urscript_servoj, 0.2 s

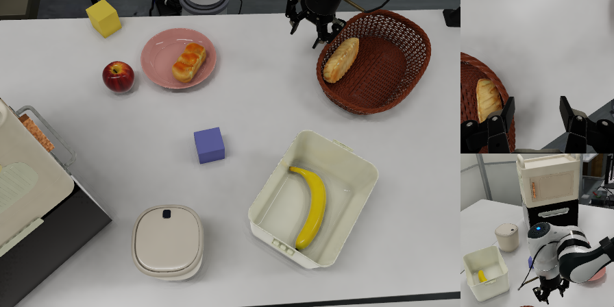R joints 3 -4 31 -125 -3 116 70, 417 271 130, -4 -11 -99, -57 -81 11, 61. Camera 1068 88 858, -42 1 -91, -2 100 2
servoj([0.0586, -0.0622, 0.5376, -2.1731, -0.0438, 2.0236, 1.2239])
rq_move(78)

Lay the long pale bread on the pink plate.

servoj([0.1114, 0.0938, 0.5851, -2.0144, -0.0993, 1.9351, 1.3568])
rq_move(79)
